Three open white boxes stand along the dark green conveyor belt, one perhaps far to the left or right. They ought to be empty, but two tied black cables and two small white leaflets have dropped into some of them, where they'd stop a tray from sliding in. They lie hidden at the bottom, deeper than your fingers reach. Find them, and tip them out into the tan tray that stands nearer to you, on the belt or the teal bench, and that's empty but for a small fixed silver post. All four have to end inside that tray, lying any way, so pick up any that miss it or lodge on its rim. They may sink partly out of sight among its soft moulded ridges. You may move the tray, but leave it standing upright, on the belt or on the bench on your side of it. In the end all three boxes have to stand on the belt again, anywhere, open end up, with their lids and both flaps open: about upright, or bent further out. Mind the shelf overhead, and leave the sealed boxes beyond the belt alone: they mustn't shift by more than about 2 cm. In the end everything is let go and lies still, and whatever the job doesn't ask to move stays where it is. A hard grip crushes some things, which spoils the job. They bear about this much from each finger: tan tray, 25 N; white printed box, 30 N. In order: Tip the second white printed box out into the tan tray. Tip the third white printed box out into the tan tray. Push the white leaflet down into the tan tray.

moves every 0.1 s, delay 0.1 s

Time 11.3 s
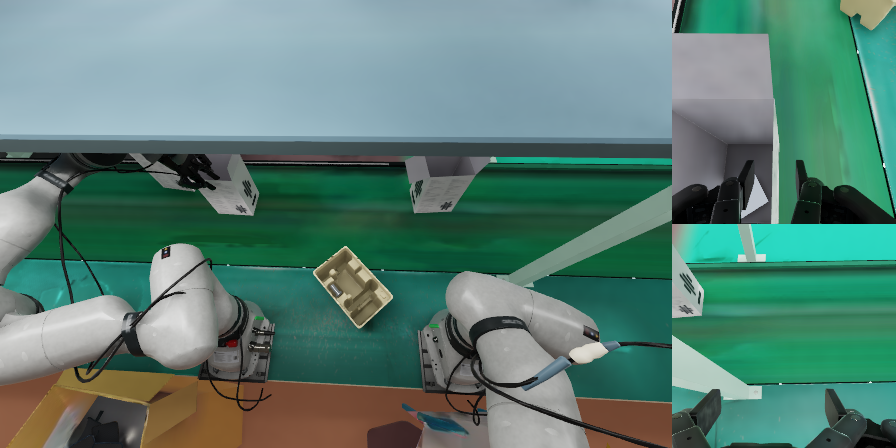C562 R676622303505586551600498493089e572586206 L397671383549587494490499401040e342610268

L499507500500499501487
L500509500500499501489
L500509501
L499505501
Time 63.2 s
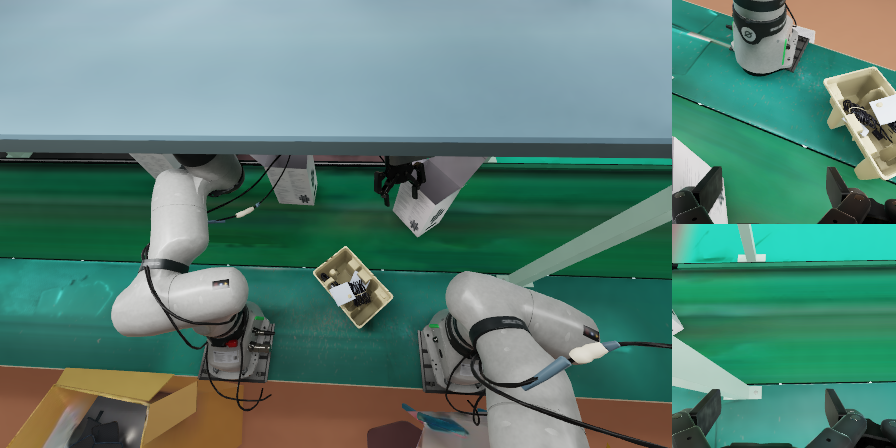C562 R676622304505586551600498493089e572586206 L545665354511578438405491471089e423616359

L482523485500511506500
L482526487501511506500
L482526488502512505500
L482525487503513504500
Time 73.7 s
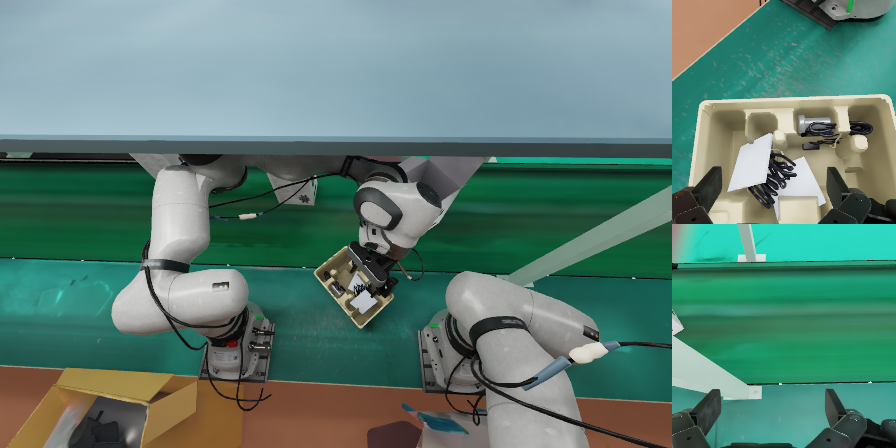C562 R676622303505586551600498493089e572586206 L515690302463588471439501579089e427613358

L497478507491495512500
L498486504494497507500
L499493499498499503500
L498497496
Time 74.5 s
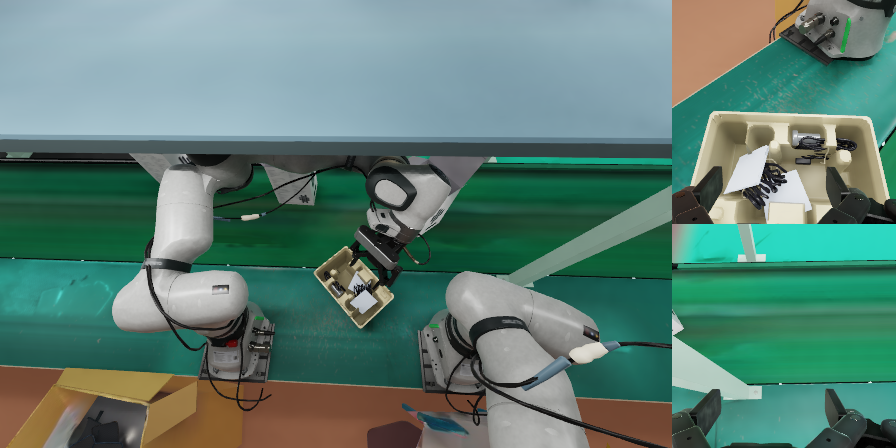C562 R676622303505586551600498493089e572586206 L514683305454578459433500575088e431613358

L499498500
L499499500
hold
hold
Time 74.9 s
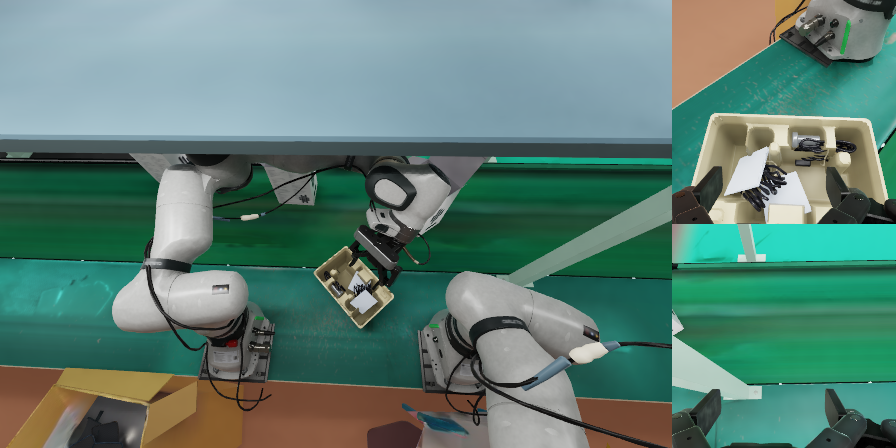C562 R676622303505586551600498493089e572586206 L514682305454578459433500574088e431612358

hold
hold
hold
hold
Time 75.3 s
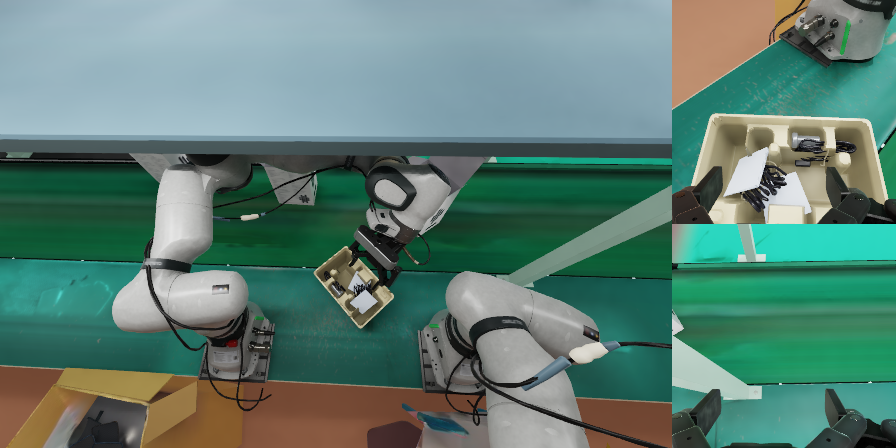C562 R676622303505586551600498493089e572586206 L514682304453578459433500575088e431612358

hold
hold
hold
hold
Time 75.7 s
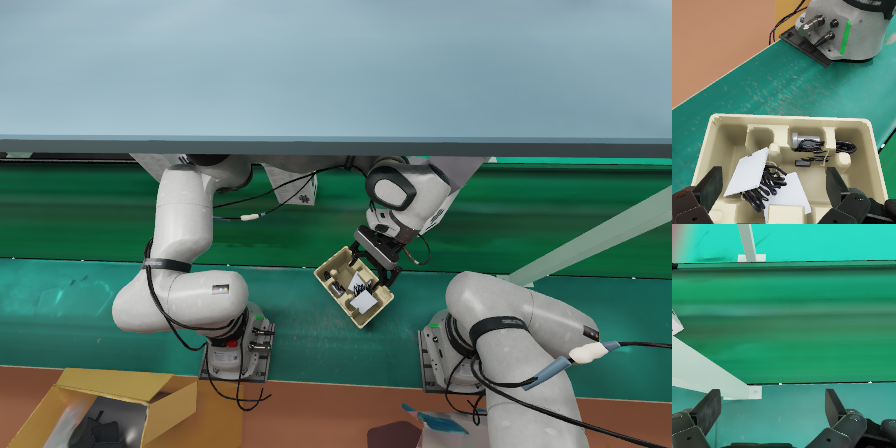C562 R676622303505586551600498493089e572586206 L514682304453578459433500575088e431612358

hold
hold
hold
hold
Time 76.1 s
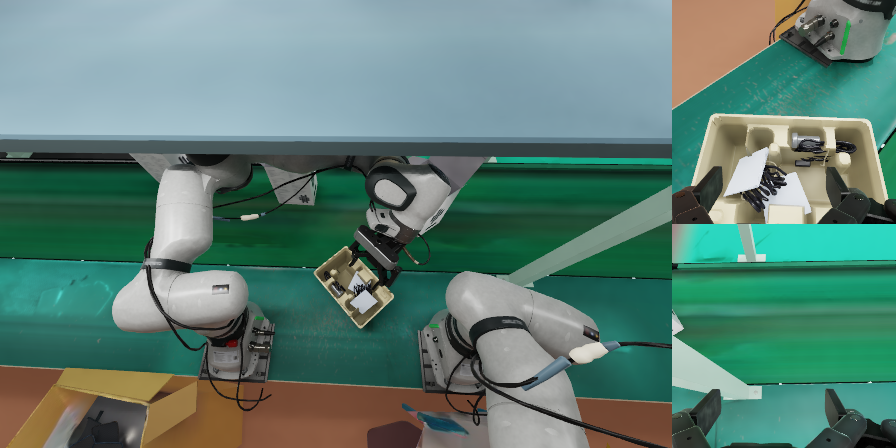C562 R676622303505586551600498493089e572586206 L514682304453578459433500575088e431612358

done
